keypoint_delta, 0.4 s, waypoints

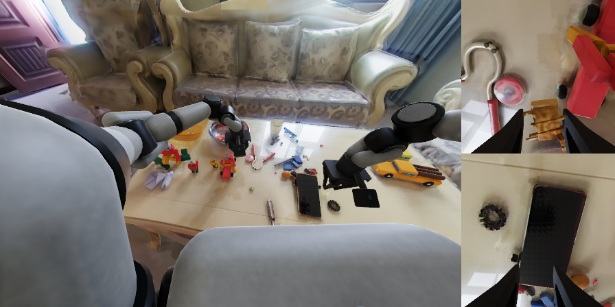R 323 410 252, -1 100 0, -100 -1 5, 29. L 40 460 460, 13 99 0, -99 13 -5, 34. Base. Camera 538, 0 72 70, 100 0 0

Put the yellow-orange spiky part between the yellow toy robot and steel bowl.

R500500500504500500495500500 L399505519520500507508496504 B500500500
